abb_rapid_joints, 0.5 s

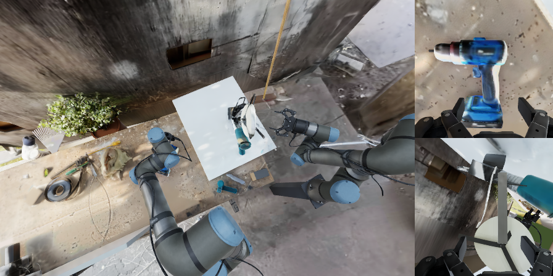R joints -71 -109 -141 63 115 151, 504 -238 282, 72 69 -13, -66 61 -44, 88. L joints -81 -118 -90 -67 100 54, 625 395 100, -11 13 -99, -71 -70 -1, 88. Camera 349 237 1093, 26 -13 -96, -45 -89 -1
T_ROB_R: MoveAbsJ [-71.3,-108.9,-140.8,63.2,114.9,150.6], vmax, fine, tool0;
T_ROB_R: g_MoveTo 87.6;
T_ROB_L: MoveAbsJ [-80.8,-117.5,-90.3,-67.3,99.9,53.9], vmax, fine, tool0;
T_ROB_L: g_MoveTo 87.6;

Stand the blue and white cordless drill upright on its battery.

T_ROB_R: MoveAbsJ [-71.9,-108.0,-140.9,62.2,115.5,150.5], vmax, fine, tool0;
T_ROB_L: MoveAbsJ [-81.0,-117.8,-90.1,-67.6,100.1,54.1], vmax, fine, tool0;
